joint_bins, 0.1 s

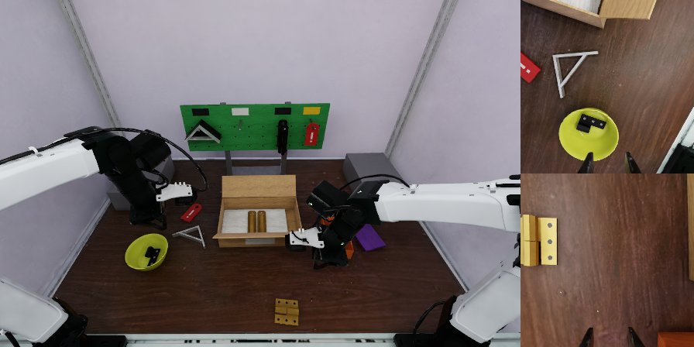R joints 48 90 58 -45 -11 -37, 184 -148 82, -1 29 -96, 100 -6 -2, 25. L joints -31 83 77 -75 6 39, 228 243 188, 8 -16 -98, -95 -32 -2, 24. Camera -162 2 664, 77 0 -63, 0 -100 0

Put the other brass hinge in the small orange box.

138 127 126 133 133 139 67 128 128 128 128 128 128 65
